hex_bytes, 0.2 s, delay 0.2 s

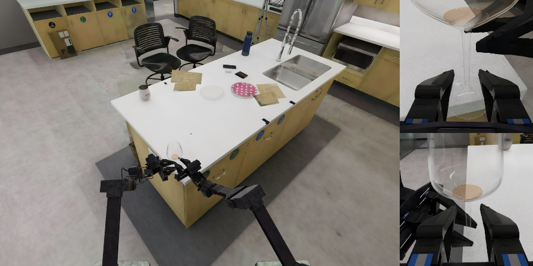R -92 908 670, -66 6 75, 75 -1 67, 32. L -105 966 681, 87 22 45, 46 2 -89, 33. Camera 1013, 3 71 70, 100 -4 0

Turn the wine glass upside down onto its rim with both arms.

7FF8048268008008007A77FB7FC7F080080080078D
